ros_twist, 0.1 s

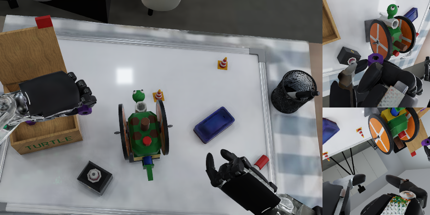R 341 -77 195, 77 59 -26, -41 76 51, 34, tips 16 17 147, -2 72 142, -6 41 89, -15 37 86, -37 37 81. L 393 198 214, -6 -57 -82, 23 -81 54, 25, tips 41 21 135, 55 70 123, 45 47 85, 53 47 79, 68 35 63. Camera 133 65 881, 39 -3 -92, 12 -99 8

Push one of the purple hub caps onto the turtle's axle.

right_twist: {linear: {x: -0.021, y: 0.067, z: 0.014}, angular: {x: -0.53, y: -0.60, z: -0.12}}
right_gripper: {position: 0.042}
right_thumb: {thumb_x: -0.001, thumb_y: -0.011, thumb_z: 0.002}
right_index: {index_x: -0.001, index_y: 0.010, index_z: 0.003}
right_middle: {middle_x: 0.000, middle_y: 0.000, middle_z: 0.000}
right_ring: {ring_x: 0.000, ring_y: 0.000, ring_z: 0.000}
right_little: {little_x: 0.000, little_y: 0.000, little_z: 0.000}
left_twist: {linear: {x: -0.036, y: -0.133, z: 0.068}, angular: {x: -0.83, y: -0.30, z: 0.11}}
left_gripper: {position: 0.000}
left_thumb: {thumb_x: 0.000, thumb_y: 0.000, thumb_z: 0.000}
left_index: {index_x: 0.000, index_y: 0.000, index_z: 0.000}
left_middle: {middle_x: 0.000, middle_y: 0.000, middle_z: 0.000}
left_ring: {ring_x: 0.000, ring_y: 0.000, ring_z: 0.000}
left_little: {little_x: 0.000, little_y: 0.000, little_z: 0.000}
